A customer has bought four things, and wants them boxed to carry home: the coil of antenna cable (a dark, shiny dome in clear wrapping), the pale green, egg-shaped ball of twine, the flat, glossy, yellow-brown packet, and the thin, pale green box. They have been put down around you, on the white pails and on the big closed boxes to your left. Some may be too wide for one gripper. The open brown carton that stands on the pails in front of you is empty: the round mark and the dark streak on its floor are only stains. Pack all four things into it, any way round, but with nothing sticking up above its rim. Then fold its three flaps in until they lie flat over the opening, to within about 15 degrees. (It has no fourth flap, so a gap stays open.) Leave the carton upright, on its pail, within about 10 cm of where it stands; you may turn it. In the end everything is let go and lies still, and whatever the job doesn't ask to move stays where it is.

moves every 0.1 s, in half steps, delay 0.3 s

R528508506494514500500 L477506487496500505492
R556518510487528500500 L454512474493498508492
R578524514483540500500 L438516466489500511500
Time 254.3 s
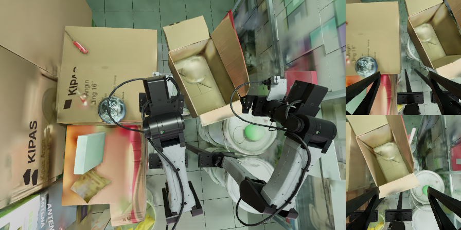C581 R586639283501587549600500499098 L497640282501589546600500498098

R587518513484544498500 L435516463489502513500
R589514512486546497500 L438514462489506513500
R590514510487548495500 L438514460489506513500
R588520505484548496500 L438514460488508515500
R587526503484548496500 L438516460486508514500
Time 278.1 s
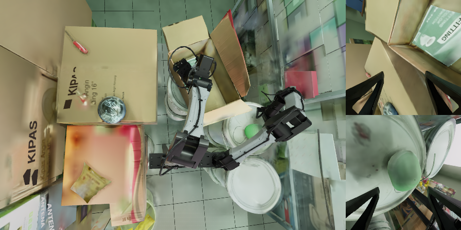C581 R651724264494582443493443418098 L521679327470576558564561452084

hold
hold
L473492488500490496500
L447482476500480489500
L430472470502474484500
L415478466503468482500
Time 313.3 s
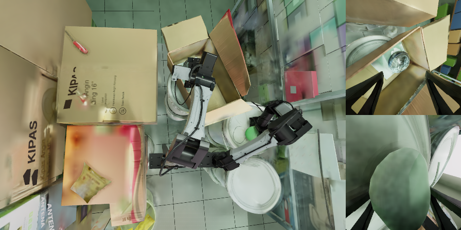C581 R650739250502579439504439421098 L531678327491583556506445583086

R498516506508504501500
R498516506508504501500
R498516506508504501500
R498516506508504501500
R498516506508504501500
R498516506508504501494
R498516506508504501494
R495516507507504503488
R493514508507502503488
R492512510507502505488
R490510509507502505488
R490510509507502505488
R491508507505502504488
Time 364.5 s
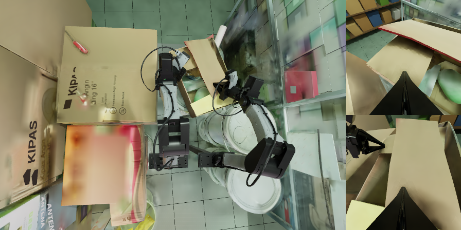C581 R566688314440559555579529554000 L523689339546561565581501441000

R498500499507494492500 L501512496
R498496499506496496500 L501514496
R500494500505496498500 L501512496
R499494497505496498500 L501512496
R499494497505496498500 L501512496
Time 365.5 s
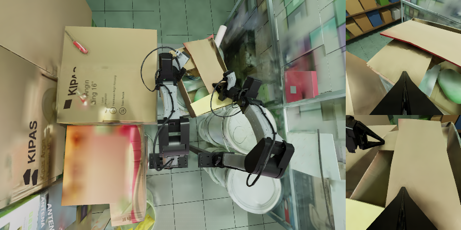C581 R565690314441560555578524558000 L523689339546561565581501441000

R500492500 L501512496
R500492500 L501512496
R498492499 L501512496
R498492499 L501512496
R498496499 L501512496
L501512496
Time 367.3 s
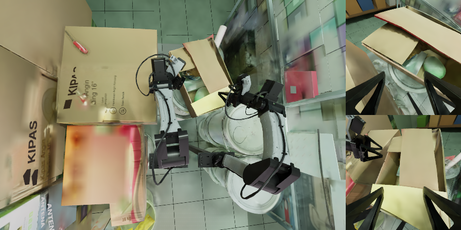C581 R575672302441560554579527555080 L515683323548569554581489442080

R527452502522492491500 L452368520541500509500
R505474508515492493500 L474390531538502508500
R502482505508496496500 L478408526531500508500
R504484506505498498500 L477410528531498508500
R504484506 L475410527531496508500
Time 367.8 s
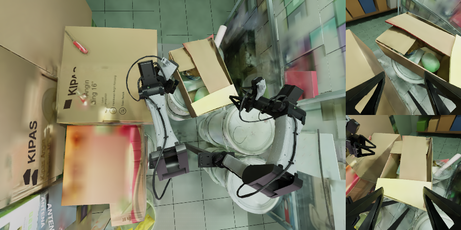C581 R582664296440559554578525558080 L510676317550569553580488441080

R505488504 L478420524528496506500
R503494503 L485442516519498505500
L493474508508498501500
L496496505
L497502503
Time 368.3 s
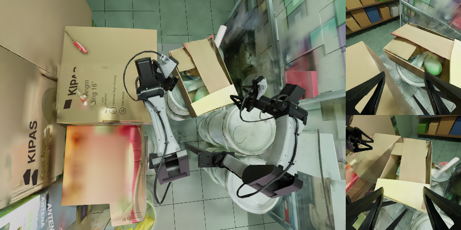C581 R582662297440558555577523559080 L507666320548563562580498440080

hold
hold
hold
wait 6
L500504500
hold
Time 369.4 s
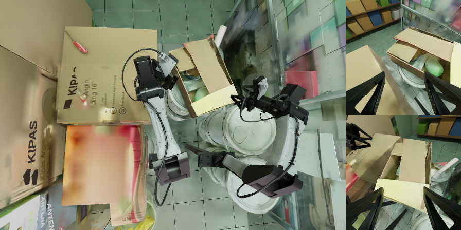C581 R582662297441558555577522559080 L507665321547562563580498441080

hold
L500504500
hold
hold
hold
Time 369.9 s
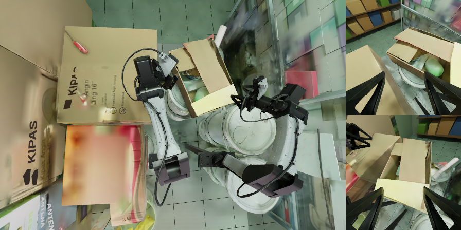C581 R582662297441558555577523559080 L507665321547562563581498441080

done
